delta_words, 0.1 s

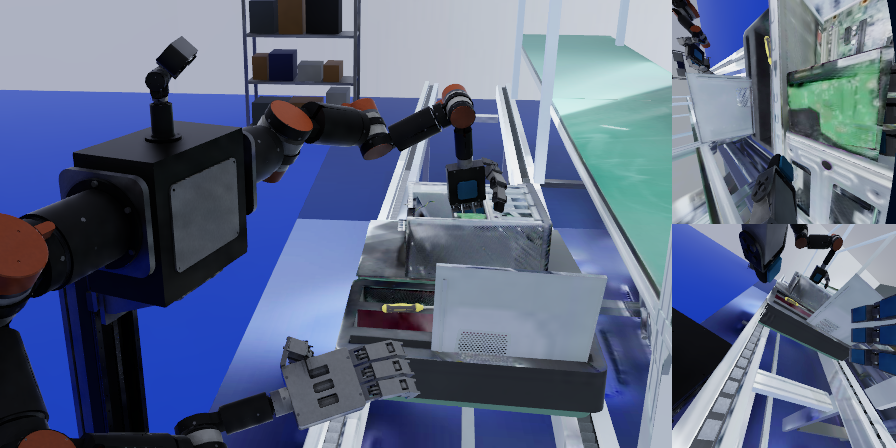R 5 712 1185, 0 62 79, -97 -20 16, 123, tips -101 -39 148, -152 -185 137, -123 -203 134, -93 -219 133. L 413 676 1896, 10 36 -93, -38 87 30, 55, tips -102 61 138, -109 132 141, -80 143 139, -50 153 133. Base. Head 26 43. Camera 935, 0 34 94, 100 0 0

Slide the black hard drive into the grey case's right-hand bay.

R right 0 tipaway 0 open 3t500500500i500500500m500500500r500500500 L right 2 down 2 ccw 1 close 1t501500500i500500500m500500500 B500500500 E500499
